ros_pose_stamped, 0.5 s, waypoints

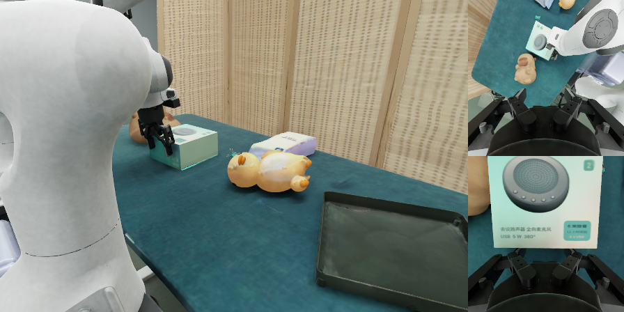R 348 147 51, 15 3 -99, 8 -100 -2, 85. L 334 308 402, 0 0 -100, -86 -51 0, 85. Camera -55 -596 364, 65 66 -38, 71 -70 0
right_pose: {position: {x: 0.3480, y: 0.1469, z: 0.0509}, orientation: {x: -0.996, y: -0.039, z: -0.074, w: 0.013}}
right_gripper: {position: 0.0850}
left_pose: {position: {x: 0.3339, y: 0.3081, z: 0.4024}, orientation: {x: 0.868, y: -0.496, z: 0.000, w: 0.003}}
left_gripper: {position: 0.0849}

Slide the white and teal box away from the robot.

right_pose: {position: {x: 0.4265, y: 0.1511, z: 0.0478}, orientation: {x: -0.997, y: -0.045, z: -0.068, w: 0.001}}
